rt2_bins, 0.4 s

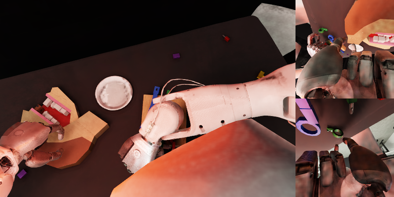R 234 59 74, -22 7 -97, 4 -100 -8, 25, tips -52 -76 196, -48 -108 196, -28 -77 96, -8 -81 89, 9 -88 81. L 393 248 134, -6 -25 -97, 97 -24 0, 23, tips -52 76 194, -50 108 194, -29 79 95, -10 81 92, 9 87 82. Camera 186 62 801, 34 -14 -93, -37 -93 0

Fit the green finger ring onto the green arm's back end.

0 127 128 119 126 128 128 151 126 132 129 126 123 130 128 128 128 128 128 128 128 128 128 128 128 128 128 128 128 190 128 128 128 128 128 128 128 128 128 128 128 128 128 128 128
